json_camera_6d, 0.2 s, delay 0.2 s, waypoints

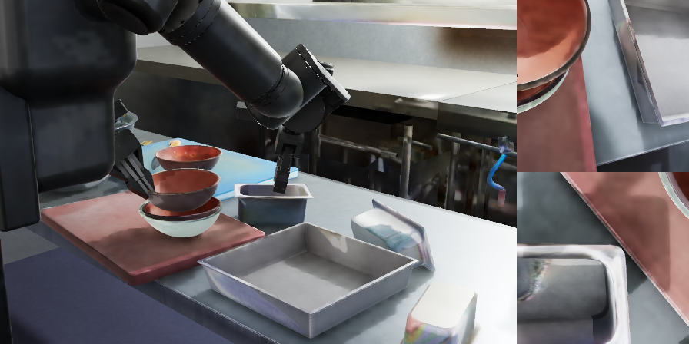R 47 23 1421, -19 90 39, 4 -39 92, 46. L -222 35 1275, 60 80 4, -70 54 -46, 5. Camera 533, 0 -96 -29
{"right": {"position": [0.047, 0.023, 1.421], "rotation": [-0.980, -0.194, -0.041, 0.039, -0.391, 0.920], "gripper": 0.046}, "left": {"position": [-0.222, 0.035, 1.275], "rotation": [0.390, -0.249, -0.886, -0.701, 0.544, -0.462], "gripper": 0.005}}

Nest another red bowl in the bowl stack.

{"right": {"position": [0.035, 0.057, 1.430], "rotation": [-0.980, -0.191, -0.055, 0.023, -0.382, 0.924], "gripper": 0.046}, "left": {"position": [-0.221, 0.057, 1.284], "rotation": [0.412, -0.251, -0.876, -0.718, 0.503, -0.482], "gripper": 0.000}}
